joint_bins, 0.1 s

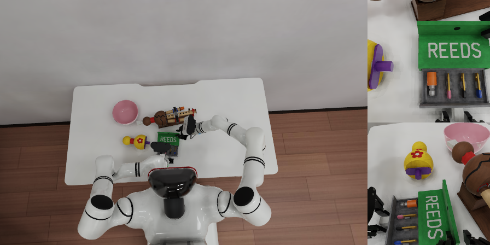R joints 55 95 -159 -50 -44 -34 96, 367 -19 56, 10 62 -78, 99 -16 0, 22. L joints -39 -115 155 95 -20 -81 -82, 231 55 21, 24 -4 -97, -16 -99 0, 29. Camera 42 -31 1300, 30 -2 -95, -6 -100 0

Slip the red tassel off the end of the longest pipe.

128 119 126 116 128 130 133 90 127 130 126 140 127 117 126 120
